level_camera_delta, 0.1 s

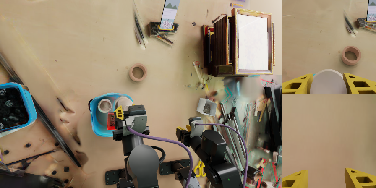R 344 568 -162, -3 91 40, 100 -1 10, 38. L 53 412 -47, -7 59 81, 100 1 8, 31. Camera 723, 23 97 0, 97 -23 0

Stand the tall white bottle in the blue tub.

R500500500500500500499 L499506501501500501469
